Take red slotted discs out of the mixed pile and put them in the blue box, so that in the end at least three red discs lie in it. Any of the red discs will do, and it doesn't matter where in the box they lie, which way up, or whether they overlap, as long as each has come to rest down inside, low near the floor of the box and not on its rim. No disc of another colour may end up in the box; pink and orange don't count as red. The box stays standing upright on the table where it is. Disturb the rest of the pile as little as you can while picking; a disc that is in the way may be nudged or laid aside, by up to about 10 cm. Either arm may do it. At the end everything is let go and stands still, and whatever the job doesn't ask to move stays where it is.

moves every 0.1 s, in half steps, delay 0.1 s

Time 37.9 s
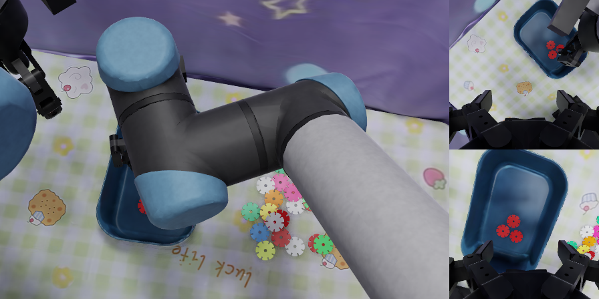C567 R480669313500600500598500518085 L443627322499600499563500423085

hold
hold
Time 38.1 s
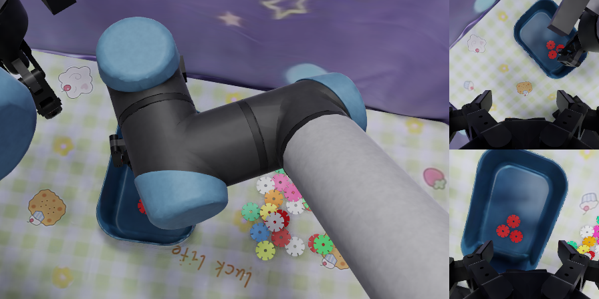C567 R480669313500600500598500518085 L443627322499600499563500423085

hold
hold
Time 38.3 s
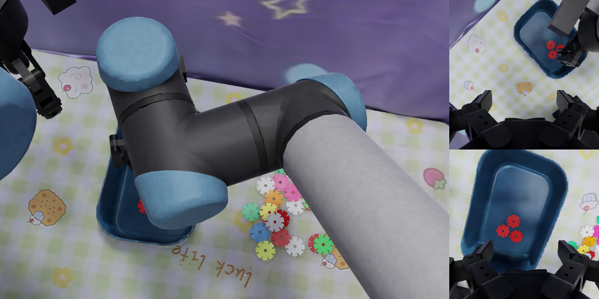C567 R480669313500600500598500518085 L443627322499600499563500423085

done
